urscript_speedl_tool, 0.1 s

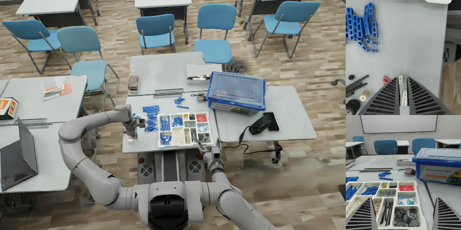R 188 1112 502, -7 37 93, 100 3 7, 119. L -293 1225 584, 1 100 -1, 12 -1 -99, 15. Camera 1271, -2 85 53, 100 3 0

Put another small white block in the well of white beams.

speedl(in_tool([0.000, 0.000, 0.000, 0.00, 0.00, 0.00]), a=5) # right
rq_move(2) # right
speedl(in_tool([0.000, 0.000, 0.000, 0.00, 0.00, 0.00]), a=5) # left
rq_move(221) # left
